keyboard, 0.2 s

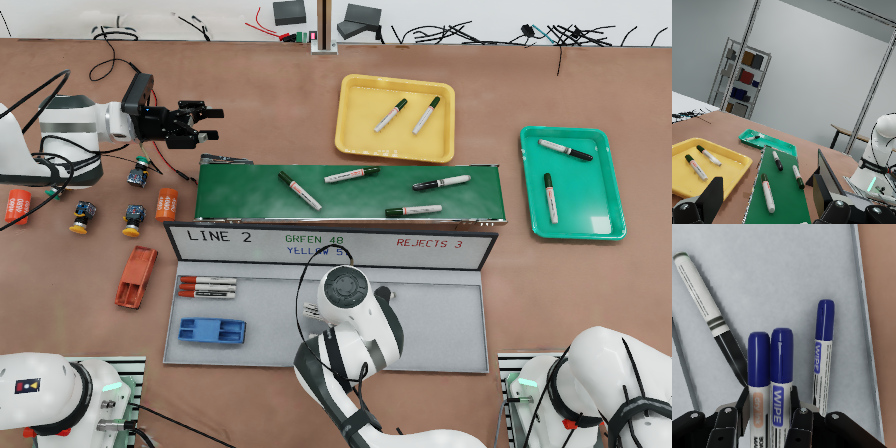R 30 1022 146, 0 100 1, -24 1 -97, 35. L -232 836 536, 100 0 1, 1 -35 -94, 76. Camera 1092, 3 94 34, 100 -3 0

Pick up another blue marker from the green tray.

R> d8 f10 s4 x35
